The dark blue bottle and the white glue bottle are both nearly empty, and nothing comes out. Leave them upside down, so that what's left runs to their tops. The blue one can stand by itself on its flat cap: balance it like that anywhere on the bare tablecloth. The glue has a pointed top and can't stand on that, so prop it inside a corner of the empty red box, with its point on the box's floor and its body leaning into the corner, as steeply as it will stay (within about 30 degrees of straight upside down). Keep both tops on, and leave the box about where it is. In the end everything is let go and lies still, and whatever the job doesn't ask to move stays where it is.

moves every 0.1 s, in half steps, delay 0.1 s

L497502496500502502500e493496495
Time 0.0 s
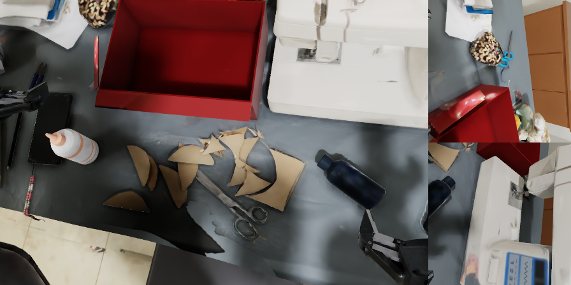C573 R543640259495560580600503505107e508610143 L390639323539558572588499452107e364630211

L490510488499510506500e475484482
L480518475498520511500e448464468
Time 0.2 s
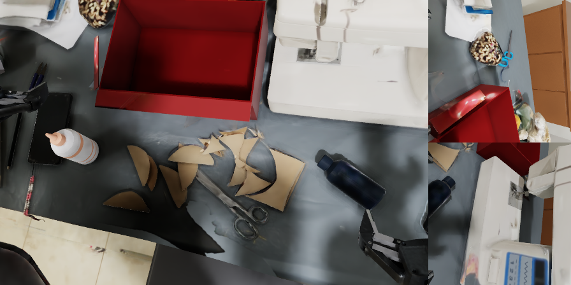C573 R543640259495560580600503505107e508610143 L390639322540558571587500451107e363630210

L469528461496528515500e428444455
L467534447493536519500e413424452
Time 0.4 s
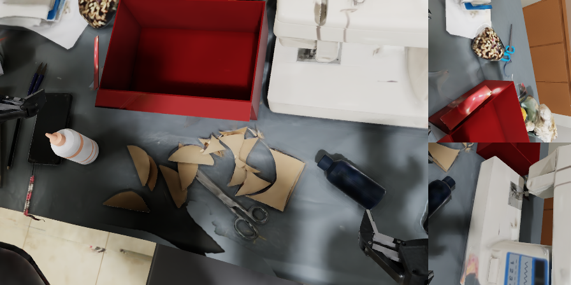C573 R543640259495560580600503505107e508610143 L389640320544559568582503443107e357626207

L471534434489544520500e406406457
L477530425487550518500e407394467
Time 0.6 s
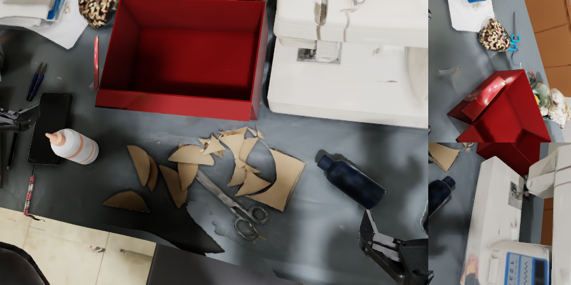C573 R543640259495560580600503505107e508610143 L387642316548562562576506435107e351620203

L485526419487554516500e414388480
L494520416486554513500e424390494
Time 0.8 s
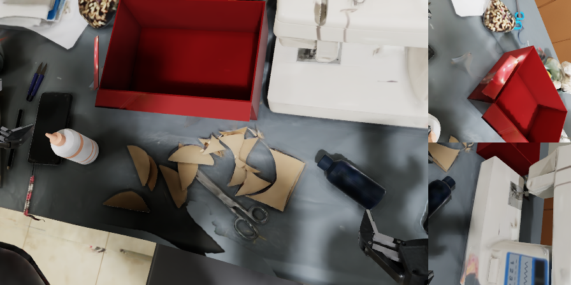C573 R543640259495560580600503505107e508610143 L385645307557568547558508419107e340607200

L499516419483552509500e437400509
L502512429485544507500e450416516
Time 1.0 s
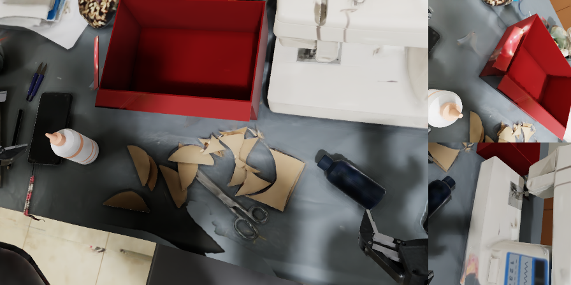C573 R543640259495560580600503505107e508610143 L386646299562571532540506409107e332597200

L503506447488534504500e466436518
L502504463492522501500e480462513
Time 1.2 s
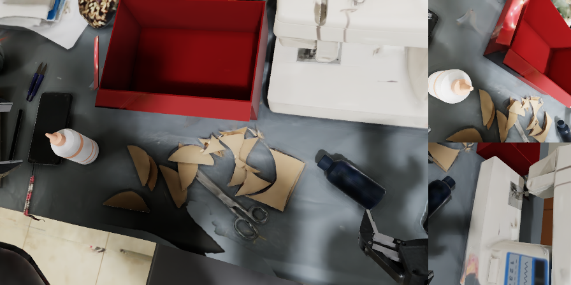C573 R543640259495560580600503505107e508610143 L387646293565573520526503404107e328590201

L498504486496508501500e493484505
L497504496
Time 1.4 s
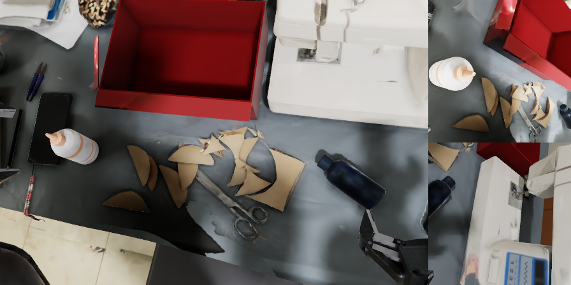C573 R543640259495560580600503505107e508610143 L387647290566574514520501402107e326586202

hold
hold
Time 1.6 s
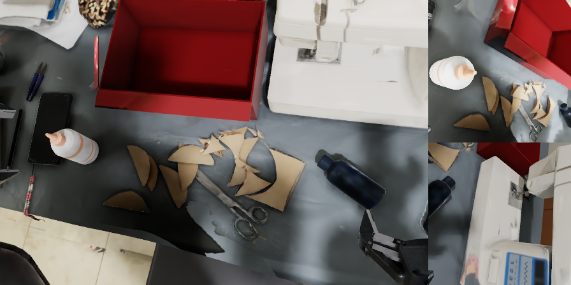C573 R543640259495560580600503505107e508610143 L387647290566574514520500402107e326586203

hold
L516524501498500500491
L535548504498500500491
L527536502500502500493
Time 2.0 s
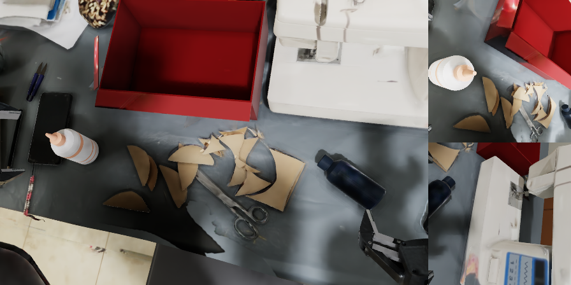C573 R543640259495560580600503505107e508610143 L389650290566574514521500402102e326586204

L529536503500502498486
L538548508500500500488
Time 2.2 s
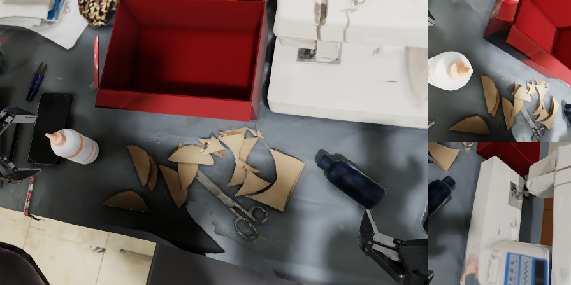C573 R543640259495560580600503505107e508610143 L391654290566574513520499402096e325587207

L533538503500500500491
L525528504500502500486
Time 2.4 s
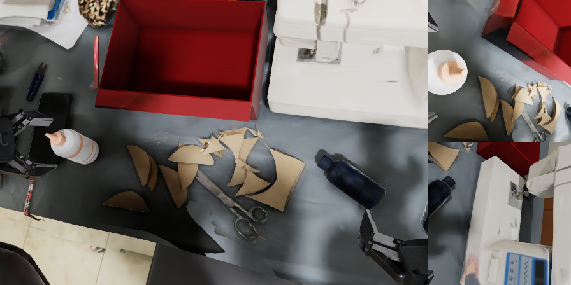C573 R543640259495560580600503505107e508610143 L394658291566574513521500402088e325588210

L526528508500500500488
L519518505500500500463
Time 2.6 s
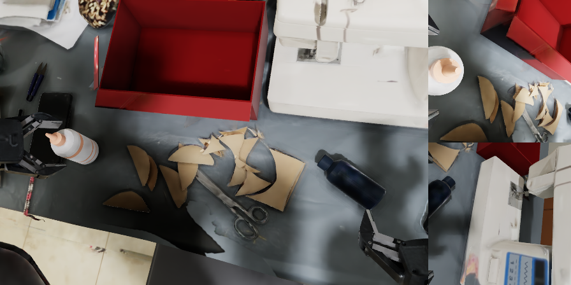C573 R543640259495560580600503505107e508610143 L397661291566574513520499402079e324589213

L508506501500500500469
L500500502500500500480
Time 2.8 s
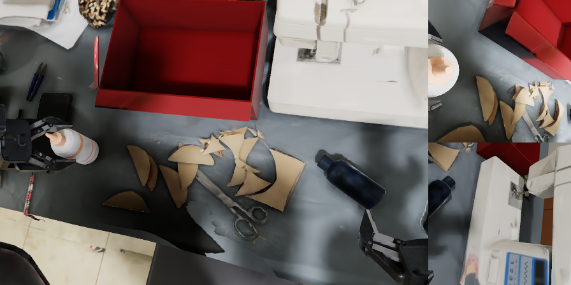C573 R543640259495560580600503505107e508610143 L399663291566574513520499402061e324590215

L500500502500500500491
L500500502500500500491
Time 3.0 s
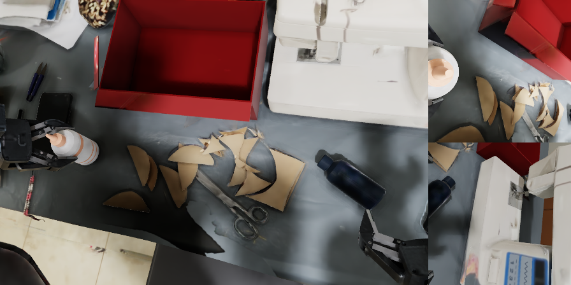C573 R543640259495560580600503505107e508610143 L399663291566574513520499402055e324590215

L500500500500500500491
L502488500498498498490
L506478501
L524464500490490491490
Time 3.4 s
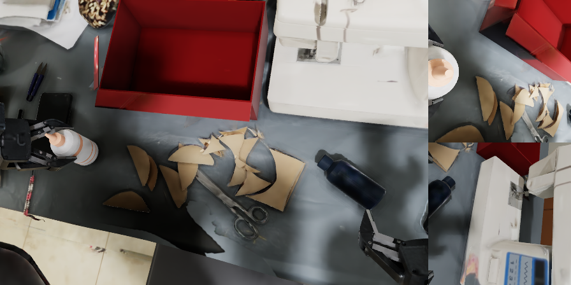C573 R543640259495560580600503505107e508610143 L399662291566574513521498402055e324590215

L540460499481484485490
L547458504479480481490
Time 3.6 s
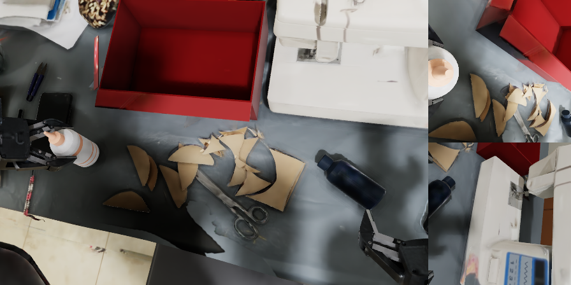C573 R543640259495560580600503505107e508610143 L401659291568573511526491404055e325591215

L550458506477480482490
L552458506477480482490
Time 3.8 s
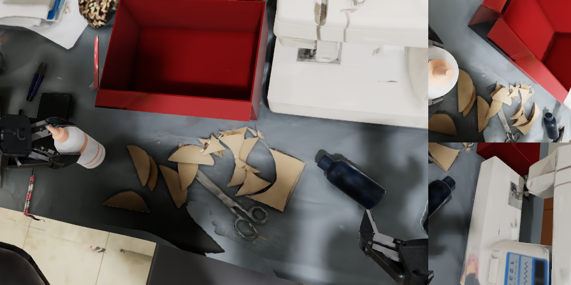C573 R543640259495560580600503505107e508610143 L406655290571569510532480407054e326594216

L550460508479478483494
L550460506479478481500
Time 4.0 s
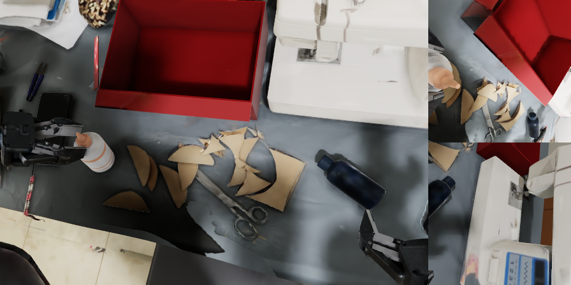C573 R543640259495560580600503505107e508610143 L411652290575566509538469413046e328598218

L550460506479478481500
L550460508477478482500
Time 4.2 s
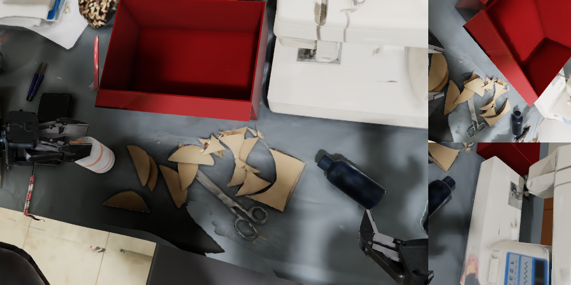C573 R543640259495560580600503505107e508610143 L415649290577563509541461418046e330602219

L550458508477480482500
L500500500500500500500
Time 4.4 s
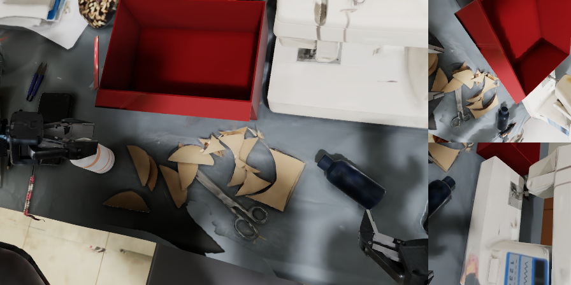C573 R543640259495560580600503505107e508610143 L419646290580559510545451426046e334609220

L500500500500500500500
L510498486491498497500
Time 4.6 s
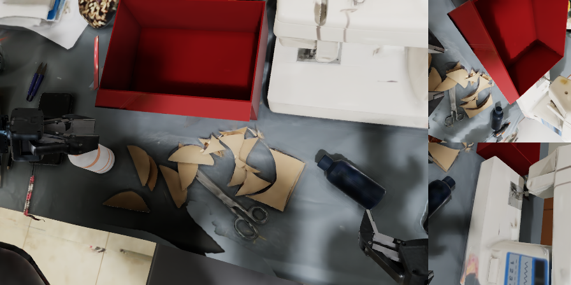C573 R543640259495560580600503505107e508610143 L421645290581558510546448428046e337612221

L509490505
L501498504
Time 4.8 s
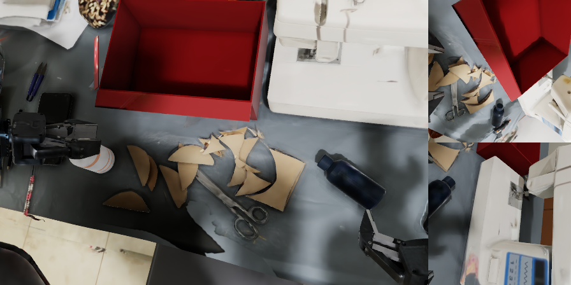C573 R543640259495560580600503505107e508610143 L422644289582557509546446430046e338613221

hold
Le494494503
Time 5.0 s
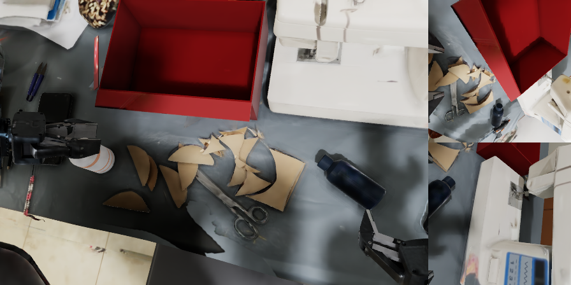C573 R543640259495560580600503505107e508610143 L422644289582557509546446430046e338613221

L488490502507502503511
L475482498509506507511e477470494
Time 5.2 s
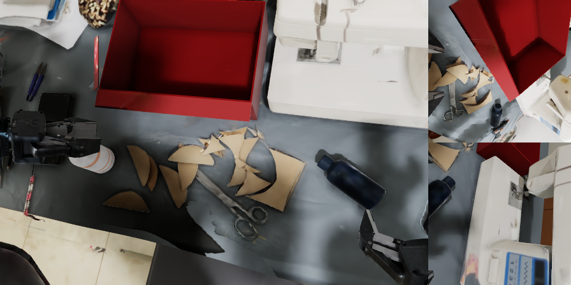C573 R543640259495560580600503505107e508610143 L422644290582557510546446429046e338613221

L459474497520510511527
L446476495529514513522
